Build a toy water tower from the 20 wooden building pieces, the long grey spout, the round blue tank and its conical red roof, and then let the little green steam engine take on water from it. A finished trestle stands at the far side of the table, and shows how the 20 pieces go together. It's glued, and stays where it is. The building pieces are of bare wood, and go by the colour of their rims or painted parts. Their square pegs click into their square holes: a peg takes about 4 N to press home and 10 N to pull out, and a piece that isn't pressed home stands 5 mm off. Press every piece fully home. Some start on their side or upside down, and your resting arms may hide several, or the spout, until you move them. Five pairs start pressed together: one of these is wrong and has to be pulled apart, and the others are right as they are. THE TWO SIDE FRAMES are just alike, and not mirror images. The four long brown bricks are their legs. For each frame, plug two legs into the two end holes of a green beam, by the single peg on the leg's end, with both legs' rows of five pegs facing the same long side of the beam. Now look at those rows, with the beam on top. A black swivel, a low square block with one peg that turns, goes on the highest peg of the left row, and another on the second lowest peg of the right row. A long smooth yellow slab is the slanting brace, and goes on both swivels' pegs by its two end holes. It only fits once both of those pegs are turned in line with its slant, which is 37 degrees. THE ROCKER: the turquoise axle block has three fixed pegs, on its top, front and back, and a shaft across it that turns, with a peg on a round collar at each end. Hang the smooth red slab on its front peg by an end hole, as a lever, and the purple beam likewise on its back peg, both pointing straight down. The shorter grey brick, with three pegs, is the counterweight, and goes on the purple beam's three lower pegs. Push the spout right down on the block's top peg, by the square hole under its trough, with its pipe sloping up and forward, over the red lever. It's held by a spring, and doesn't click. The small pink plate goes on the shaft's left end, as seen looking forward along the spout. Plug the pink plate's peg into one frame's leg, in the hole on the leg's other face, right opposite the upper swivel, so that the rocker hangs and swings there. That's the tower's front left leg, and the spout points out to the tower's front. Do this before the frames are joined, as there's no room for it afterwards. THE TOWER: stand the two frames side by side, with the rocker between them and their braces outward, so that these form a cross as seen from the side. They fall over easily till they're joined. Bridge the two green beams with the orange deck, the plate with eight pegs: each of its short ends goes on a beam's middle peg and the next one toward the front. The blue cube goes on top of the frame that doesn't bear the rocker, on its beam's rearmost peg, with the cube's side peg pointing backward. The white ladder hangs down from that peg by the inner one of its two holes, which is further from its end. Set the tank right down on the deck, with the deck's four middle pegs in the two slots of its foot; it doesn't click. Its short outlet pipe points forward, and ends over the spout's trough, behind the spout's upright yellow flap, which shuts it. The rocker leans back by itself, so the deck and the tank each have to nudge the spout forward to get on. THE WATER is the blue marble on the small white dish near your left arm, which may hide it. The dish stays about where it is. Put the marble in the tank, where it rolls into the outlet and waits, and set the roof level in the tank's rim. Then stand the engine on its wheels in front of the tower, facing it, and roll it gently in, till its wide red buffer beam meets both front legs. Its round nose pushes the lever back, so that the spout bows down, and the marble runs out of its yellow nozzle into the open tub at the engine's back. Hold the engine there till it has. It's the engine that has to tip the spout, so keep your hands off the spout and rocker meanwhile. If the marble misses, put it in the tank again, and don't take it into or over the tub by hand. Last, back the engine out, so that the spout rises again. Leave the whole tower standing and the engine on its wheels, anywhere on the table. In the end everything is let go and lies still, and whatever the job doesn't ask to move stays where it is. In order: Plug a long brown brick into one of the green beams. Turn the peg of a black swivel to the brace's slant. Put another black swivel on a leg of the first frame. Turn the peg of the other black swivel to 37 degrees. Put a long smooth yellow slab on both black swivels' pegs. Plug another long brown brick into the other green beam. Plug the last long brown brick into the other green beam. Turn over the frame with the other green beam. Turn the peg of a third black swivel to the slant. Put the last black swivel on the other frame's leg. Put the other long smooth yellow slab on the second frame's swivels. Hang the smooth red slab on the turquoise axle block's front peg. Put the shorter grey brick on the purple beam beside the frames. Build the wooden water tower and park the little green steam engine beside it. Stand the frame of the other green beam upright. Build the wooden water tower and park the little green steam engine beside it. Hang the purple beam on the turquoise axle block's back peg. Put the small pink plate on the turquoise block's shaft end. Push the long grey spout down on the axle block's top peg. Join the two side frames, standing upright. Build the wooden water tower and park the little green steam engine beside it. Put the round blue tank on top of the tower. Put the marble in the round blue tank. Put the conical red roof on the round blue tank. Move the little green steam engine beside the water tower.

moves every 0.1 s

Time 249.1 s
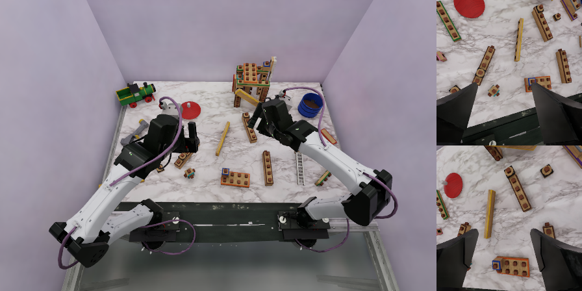C561 R547683378492562578593533482087 L477670353529557577596478481087

R509507501497500497500 L507502509505507500500
R519515502494500494500 L515504517510514501500
R539526506489502491500 L513523526513520504488
R555536508486505488500 L507534534515522506488
R567543505482507488494 L496550534516522507476
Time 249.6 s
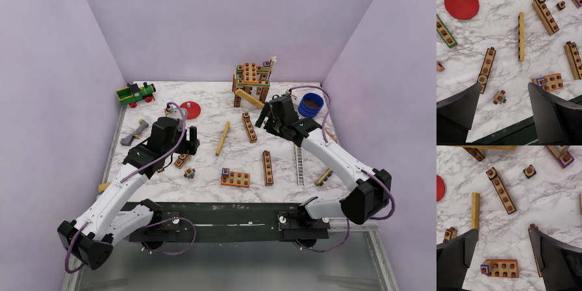C561 R559689381501569572593525474086 L477684359535557574593484468074

R571546500480507488494 L490555530517523508484
R572544492478507491491 L488553522517522507477
R572542487477507492495 L486547516518521507487
R571541478476507495493 L489535510516517505491
R569540472476506498500 L490529506514514504500
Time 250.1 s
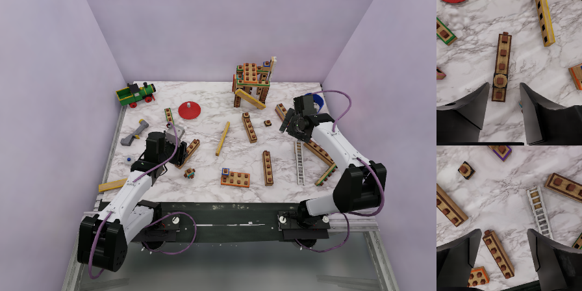C561 R589704379518584550589507455075 L467712361542557571588494453049

R566540463475507501493 L495514505512511503500
R563538457475507504500 L498506505510509501500
R558536450476508508493 L502496506509507500500
R554534444476508511500 L503493506507505500500
R546530440479509514494 L503493505506504500500
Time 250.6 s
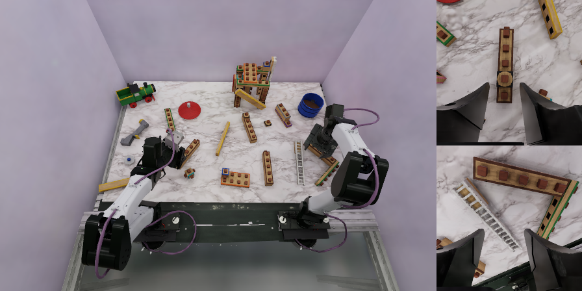C561 R617717363519596521580498439066 L466716361545554571585498448049

R539527439481510515500 L503494504505503500500
R528523443484510516500 L503495504504503499500
R520519448487509515500 L503496503503503499500
R510514460490507513500 L502496503503502499500
R504510468493505511500 L501498502
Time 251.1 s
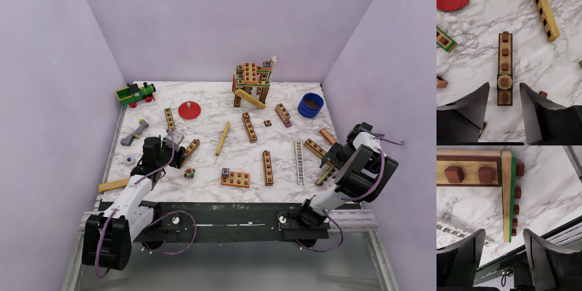C561 R630725345507600504568498427064 L466715362547551572584500445049

R498505480495502508500
R495503487497500506500
R493502492497499505500
R493502493497499504500
R494502493497500504500
